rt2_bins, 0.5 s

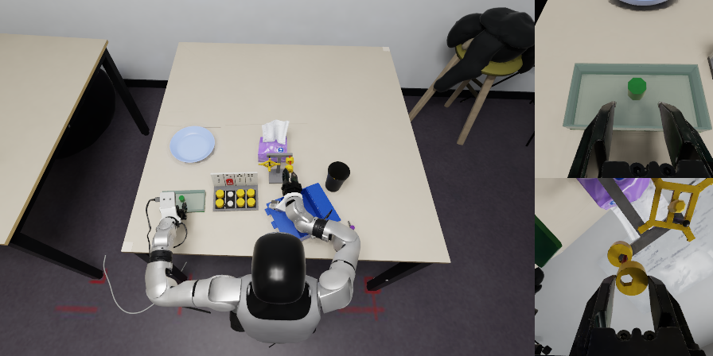R 425 -42 144, 98 10 -15, 2 78 62, 29. L 326 355 67, 81 5 -58, 7 -100 1, 39. Camera -117 40 1077, 48 0 -87, 2 -100 1

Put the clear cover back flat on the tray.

0 129 126 125 129 130 128 255 149 128 112 128 127 128 132
